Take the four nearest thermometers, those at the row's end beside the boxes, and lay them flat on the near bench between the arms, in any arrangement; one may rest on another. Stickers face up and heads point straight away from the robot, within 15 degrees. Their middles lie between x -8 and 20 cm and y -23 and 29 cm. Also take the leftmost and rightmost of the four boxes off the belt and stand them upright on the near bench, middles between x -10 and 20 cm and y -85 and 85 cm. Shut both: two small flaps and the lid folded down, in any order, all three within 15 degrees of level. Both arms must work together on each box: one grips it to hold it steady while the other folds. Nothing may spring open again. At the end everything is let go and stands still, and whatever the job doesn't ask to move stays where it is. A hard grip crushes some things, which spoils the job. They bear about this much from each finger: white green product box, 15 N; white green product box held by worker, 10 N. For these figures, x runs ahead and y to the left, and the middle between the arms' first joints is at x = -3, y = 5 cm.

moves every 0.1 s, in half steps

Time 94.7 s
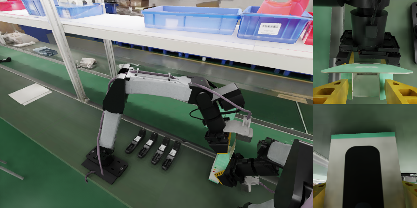C538 R561646334440571537446499416066 L562614334547584473450500413037

L500498500500500500495
L500498500500500500495
L500498500500500500495
L500498500500500500495
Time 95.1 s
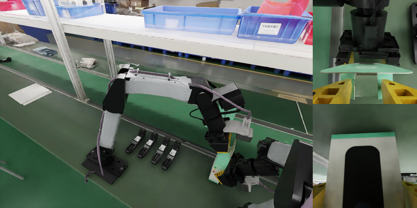C538 R561646334440571537446499416066 L562614334547584473450500413030

L500498500500500500495
hold
hold
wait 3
L502486499
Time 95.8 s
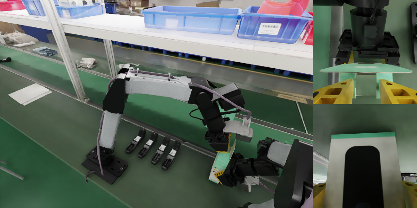C538 R561646334440571537446499416066 L562614334547584473450500413026

L502472499
L506434499
L512404500
L541416486499500494500
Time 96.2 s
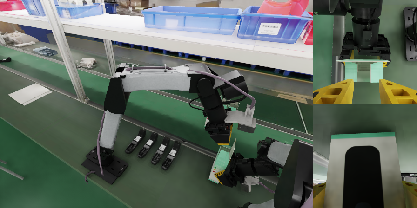C538 R561646334440571537446499416066 L560603334546585473450499413026

L565448473
L563488469
L557538466
L550566470
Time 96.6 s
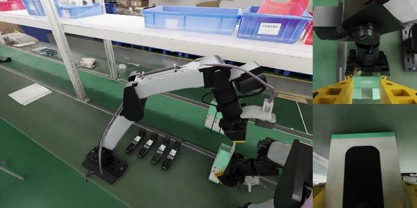C538 R561646334440571537446499416066 L568596330547583472449500414026

L538558481
L500560500502496508500
L477562515504496511500
L453546526503496510500
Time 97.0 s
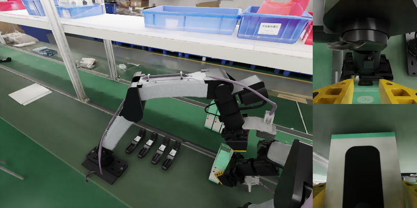C538 R561646334440571537446499416066 L571606328545584471449499414026

L447504532
L448494534
L457502533
L465522524
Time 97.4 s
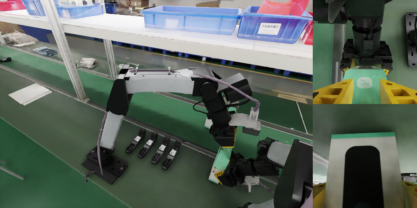C538 R561646334440571537446499416066 L564605332548584473450500413026

L472534516
L484534509
L491530505
L497522502
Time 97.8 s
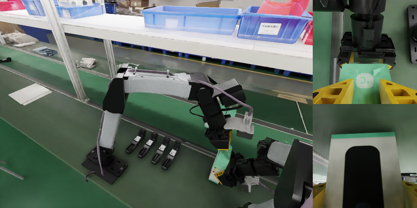C538 R561646334440571537446499416066 L562610333547584473450500413026

L495518503
L497512502
L496510500
L496510500
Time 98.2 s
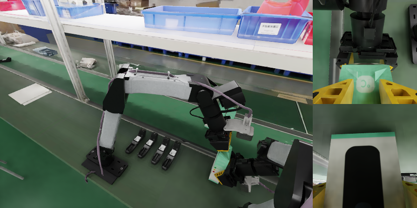C538 R561646334440571537446499416066 L562612333547584473450500413026

L494512501
L492514502
L494512501
L492510502
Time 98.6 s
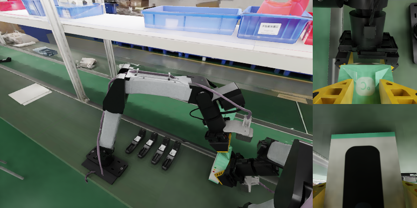C538 R561646334440571537446499416066 L562613333547584473450500413026

L494508501
L494510501
L494510501
L492510502
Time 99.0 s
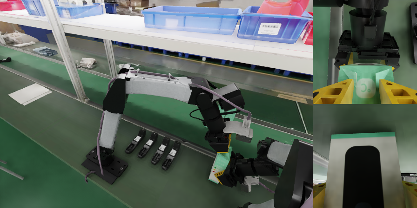C538 R561646334440571537446499416066 L562614333547584473450500413026

L492510502
L491508500
L492508502
L492508502
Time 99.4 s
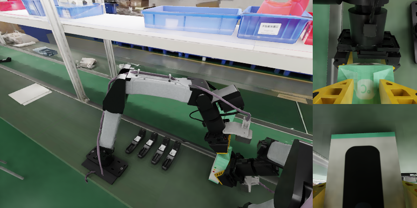C538 R561646334440571537446499416066 L562615333547584473450500413026

L494506501
L492506502
L492508502
L492508502
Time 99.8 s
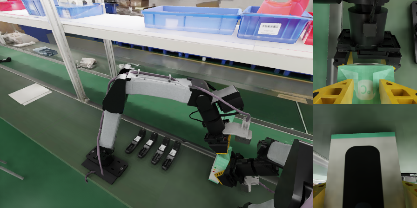C538 R561646334440571537446499416066 L562616333547584473450500413026

L492508502
L492508502
L494508501
L492506502
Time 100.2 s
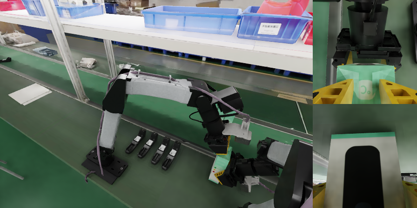C538 R561646334440571537446499416066 L562616333547584473450500413026

L492504502
L492504502
L494504501
L494504501
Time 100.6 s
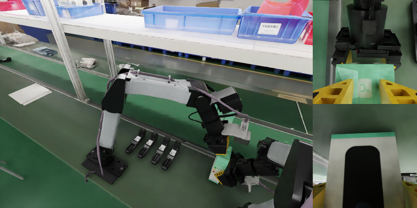C538 R561646334440571537446499416066 L562617333547584473450500413026

L497502502
hold
hold
hold
R501498502500500500506 L494472506
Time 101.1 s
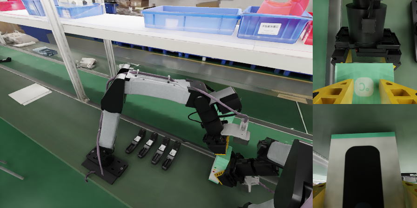C538 R561646334440571537446499416066 L561617333547584473450500414026

L489442509
L490424510
L491420528497500483500
L477434545493498474500
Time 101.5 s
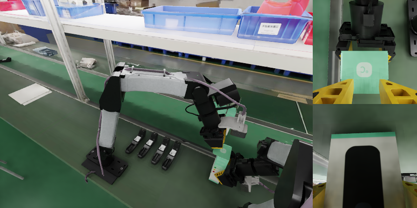C538 R561646334440571537446499416066 L557609337547584473450499413026

L458452560491498475500
L464480538492500486500
R500500500500502500520 L464500534492504491500
R500500500500502500520 L461510540491504489500
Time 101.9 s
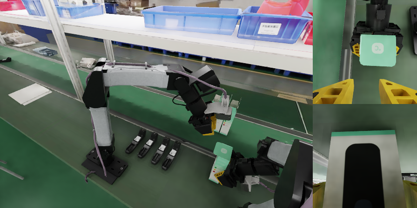C538 R561646334440571537446500416079 L550605346556577471453501412026

R499502498498500501512 L449510552489502485500
L464498538492502486500
R519496489 L469500538491504484540
R539492480499500498500 L472508548490506483540
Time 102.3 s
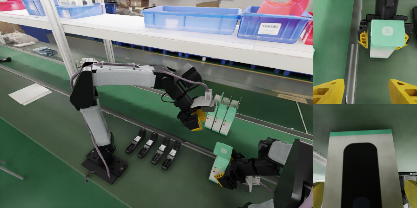C538 R561645334440571537446498416086 L544605354563571470455502411047

R555490476503498494500 L463516560488504482540
R544496485507494492500 L474510540490506487522
R537490488511486482500 L484512537489508485510
R535482489512482477500 L494516547489508481500
